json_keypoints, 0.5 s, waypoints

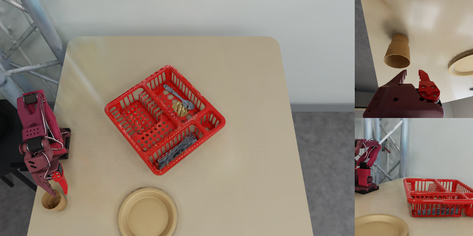R 44 -175 94, 11 -55 -83, 98 21 -1, 22. Camera 352 -380 912, 2 44 -90, 100 -6 -1
{"arm": {"points": [30.4, -108.9, 193.4, 23.4, -179.2, 94.2, 64.1, -170.4, 93.9]}}

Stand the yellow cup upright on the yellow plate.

{"arm": {"points": [32.2, -110.7, 157.4, 26.6, -186.9, 62.6, 67.3, -178.0, 62.2]}}
